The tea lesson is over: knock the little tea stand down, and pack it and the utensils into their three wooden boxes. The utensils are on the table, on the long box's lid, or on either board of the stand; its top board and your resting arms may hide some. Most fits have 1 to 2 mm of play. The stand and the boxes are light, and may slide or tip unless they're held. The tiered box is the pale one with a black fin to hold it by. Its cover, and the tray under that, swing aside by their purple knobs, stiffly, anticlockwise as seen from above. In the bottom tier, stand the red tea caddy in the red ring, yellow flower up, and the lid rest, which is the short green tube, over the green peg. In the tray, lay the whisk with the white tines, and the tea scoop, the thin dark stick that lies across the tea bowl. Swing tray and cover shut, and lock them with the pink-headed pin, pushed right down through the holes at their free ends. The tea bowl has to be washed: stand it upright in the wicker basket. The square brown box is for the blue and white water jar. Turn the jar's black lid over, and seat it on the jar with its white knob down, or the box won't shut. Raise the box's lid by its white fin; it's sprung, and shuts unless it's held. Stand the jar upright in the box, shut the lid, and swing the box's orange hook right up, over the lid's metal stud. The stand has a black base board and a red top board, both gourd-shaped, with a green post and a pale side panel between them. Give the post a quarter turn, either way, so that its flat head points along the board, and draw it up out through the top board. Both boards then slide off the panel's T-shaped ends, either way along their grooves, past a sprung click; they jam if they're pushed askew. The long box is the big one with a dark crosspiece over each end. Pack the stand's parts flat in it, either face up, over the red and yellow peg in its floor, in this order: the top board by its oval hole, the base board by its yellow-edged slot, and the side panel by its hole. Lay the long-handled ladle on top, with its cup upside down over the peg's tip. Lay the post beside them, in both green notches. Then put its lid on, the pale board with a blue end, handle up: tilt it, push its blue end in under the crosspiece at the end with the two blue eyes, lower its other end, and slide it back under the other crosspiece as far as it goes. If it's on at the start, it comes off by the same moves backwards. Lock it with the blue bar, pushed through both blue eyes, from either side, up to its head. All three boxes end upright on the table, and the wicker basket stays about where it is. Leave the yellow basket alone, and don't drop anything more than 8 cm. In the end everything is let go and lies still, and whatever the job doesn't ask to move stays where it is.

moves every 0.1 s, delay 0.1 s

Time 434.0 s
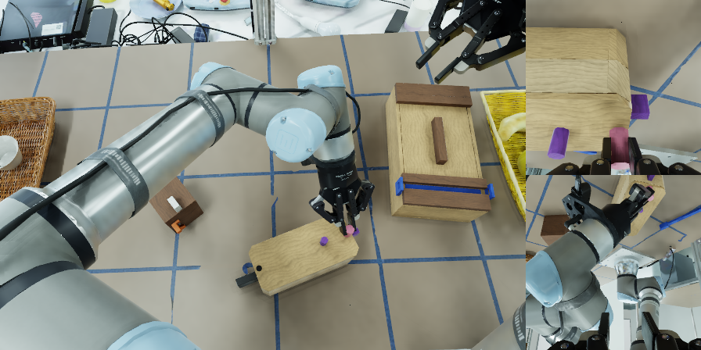C566 R553597331432554450560501420032 L535673295523577440593501536018

L500502500500500500513
L496490510500500500507
L493478519
L493478518
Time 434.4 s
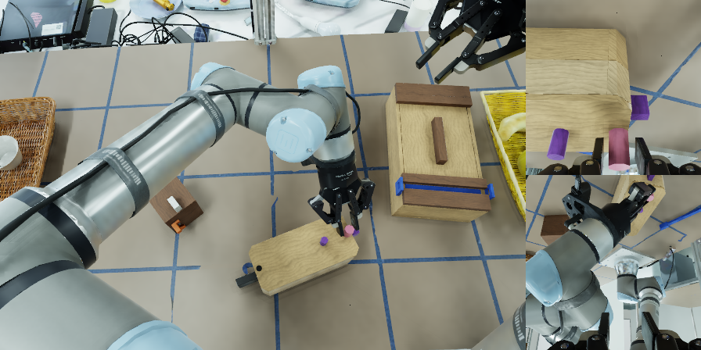C566 R553597331432554450560501420032 L535673295523576440593501536031

L493482515
L496489509
L497494505
L498497503
